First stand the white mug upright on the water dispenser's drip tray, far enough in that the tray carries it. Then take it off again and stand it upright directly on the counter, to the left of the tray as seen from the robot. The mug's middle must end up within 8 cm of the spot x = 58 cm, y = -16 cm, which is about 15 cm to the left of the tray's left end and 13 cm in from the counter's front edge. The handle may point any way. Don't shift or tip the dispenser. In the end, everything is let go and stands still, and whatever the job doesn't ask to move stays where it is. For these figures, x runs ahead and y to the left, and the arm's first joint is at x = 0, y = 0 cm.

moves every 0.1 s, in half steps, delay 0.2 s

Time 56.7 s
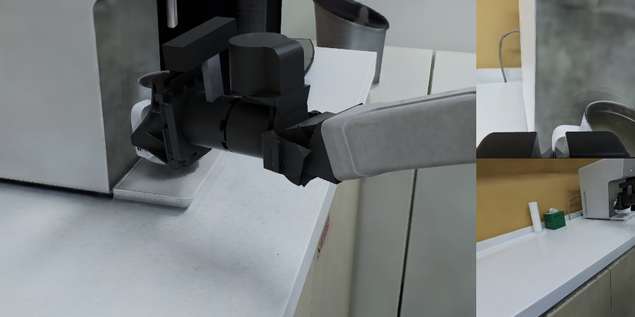C526 R473588443417507555555492583002

R497490503505500504498
hold
hold
R499504502
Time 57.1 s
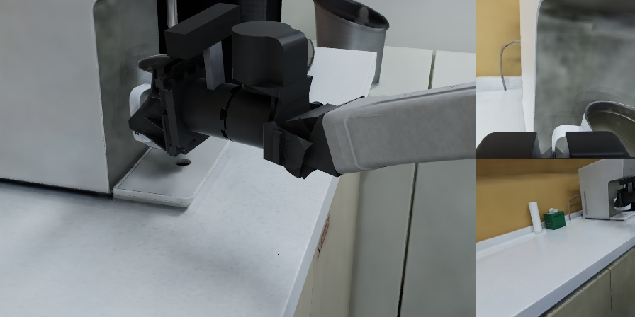C526 R472585443417504555555491583002

R500506500
R500508500
R500508500
R500508500
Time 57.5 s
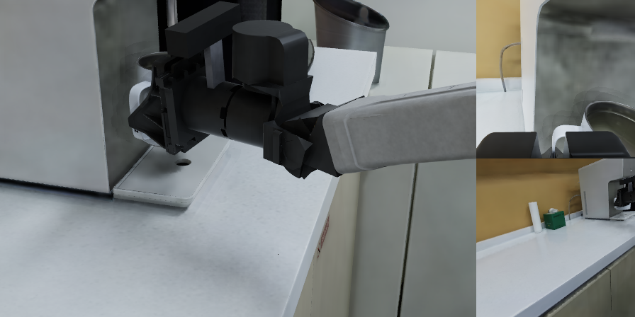C526 R472585443417503555555491583002

R500508500
R500508500
R501508490
R500508479
R498508449
R499510421
R495506431
R492496423
R497492422
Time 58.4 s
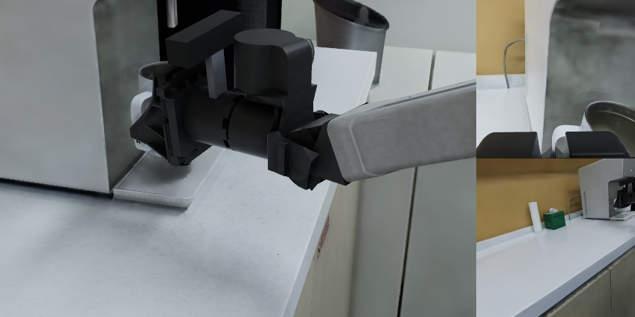C526 R472586435417505555554491583002

R509502418
R507506414
R502510410
R502516410
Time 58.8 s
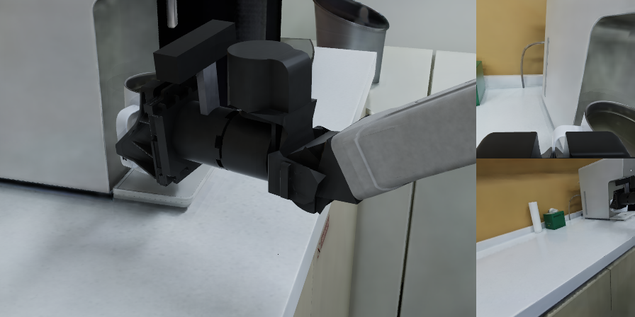C526 R471585424416503554554491584002

R505524413
R508530413
R511534418
R513540419
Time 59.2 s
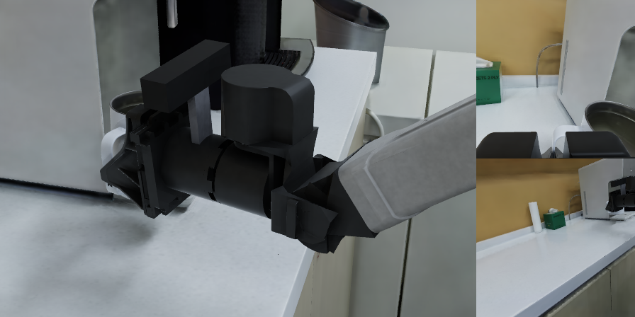C526 R470586408415502553553491584002

R512542421
R512542429
R512544442
R515542458
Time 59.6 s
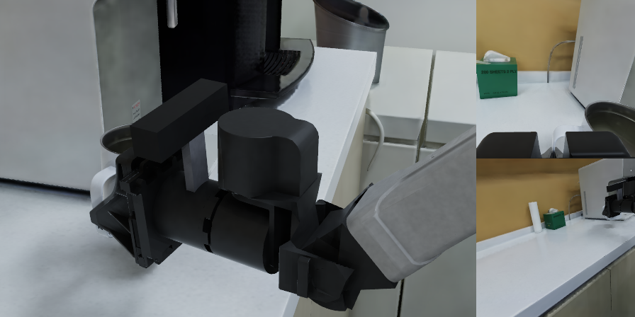C526 R469590394415502553553490584002

R516540469
R518540476
R516538484
R514544486500502494498
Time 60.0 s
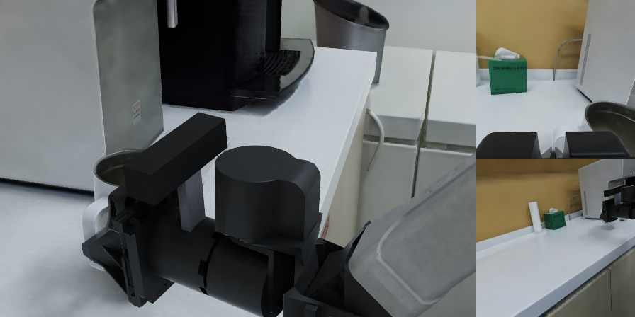C526 R469592389416501554554491584002

R514548486498502493498
R513558485498500490498
R513568482496500489498
R511568483496500489498
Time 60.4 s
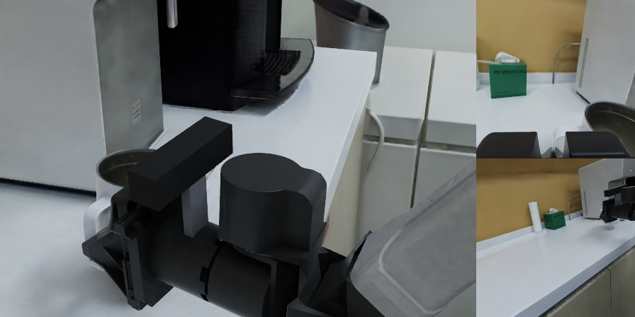C526 R470591388416497555555491583002

R513574485496500486498
R513580488496500486498
R513582490494500485498
R513584490496500483498
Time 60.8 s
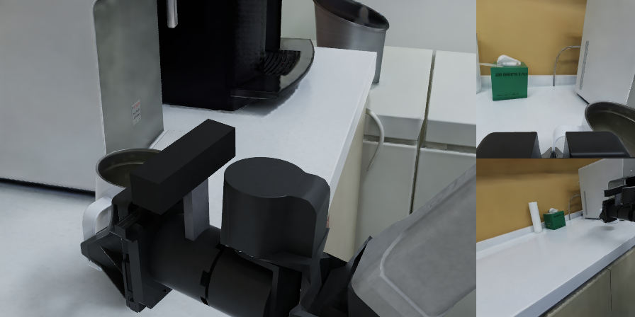C526 R469591387416495555555492583002

R512584489494500482498
R512586489494500482498
R513588490494500482498
R512588489494500482498
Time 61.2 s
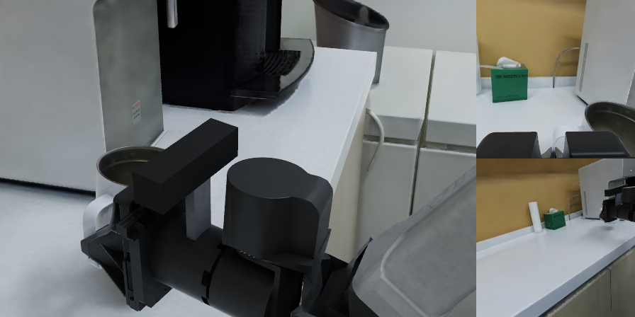C526 R470590387417494555555492583002

R511582491494500482498
R506564492494500485498
R504532498496500492498
R502506501
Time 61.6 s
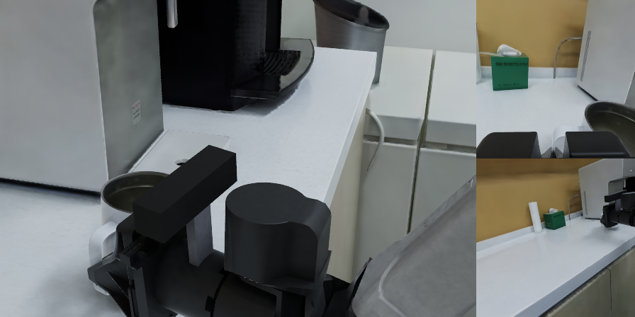C526 R471598386416500555555490583002

hold
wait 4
R502502501498500499516
R502502501498500499516
R502502501498500499515
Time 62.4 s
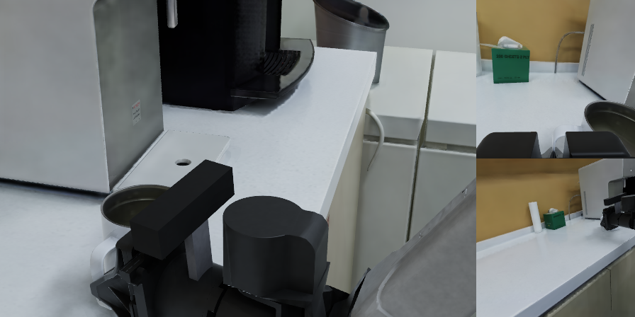C526 R471600385416501555554489583003

hold
hold
hold
hold
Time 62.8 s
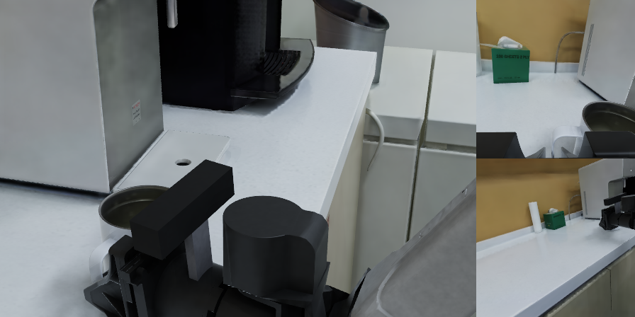C526 R471601385416501555554489583018

R500498500
R500494500
R503490497
R507488495
R519476487
R534466479
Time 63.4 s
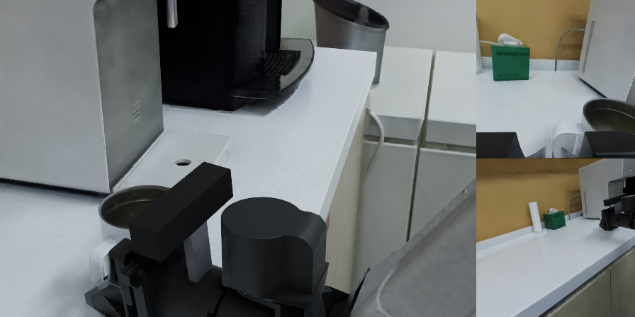C526 R471602385416503555554489583018

R552454466
R556444461
R549450460
R539456463
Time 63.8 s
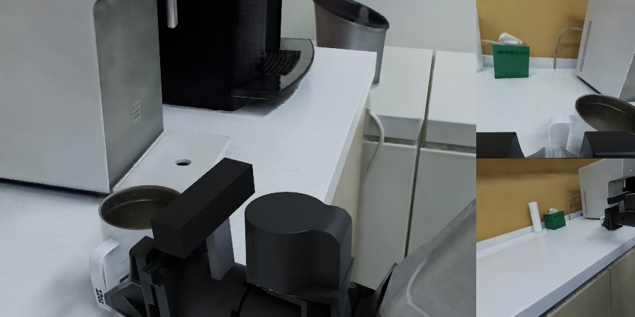C526 R479598382417505555554489583018

R534468466
R530474470
R526474475
R521472478
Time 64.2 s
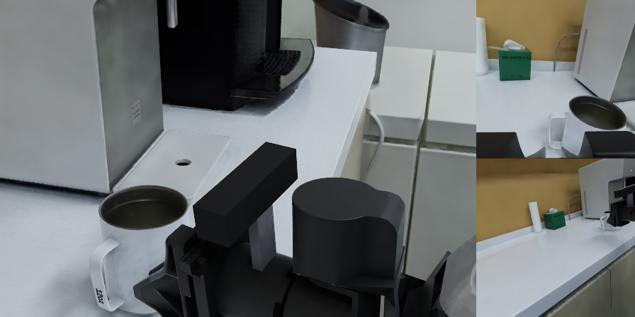C526 R485594378416505555554489583018

R517474480
R515476482500500506522
R515478482502500504522
R517480480502500504511
